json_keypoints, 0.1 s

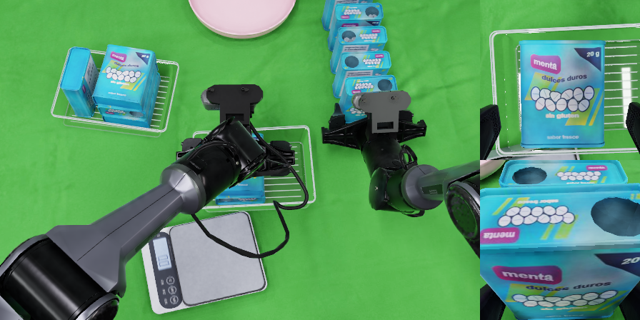R 467 -217 44, 86 -2 -50, -1 -100 2, 81. L 364 6 105, 35 -3 -94, -8 -100 1, 95. Camera 12 29 948, 38 -3 -92, -8 -100 0
{"right": {"points": [363.7, -214.7, 104.7, 468.0, -166.9, 43.3, 466.6, -267.5, 45.1]}, "left": {"points": [322.8, 9.9, 218.0, 359.9, -51.1, 105.9, 368.7, 63.1, 105.1]}}

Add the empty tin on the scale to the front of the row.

{"right": {"points": [365.3, -215.8, 106.3, 470.2, -171.3, 46.0, 468.7, -265.5, 47.4]}, "left": {"points": [320.7, 8.0, 214.9, 357.5, -51.9, 102.2, 367.3, 61.8, 102.7]}}
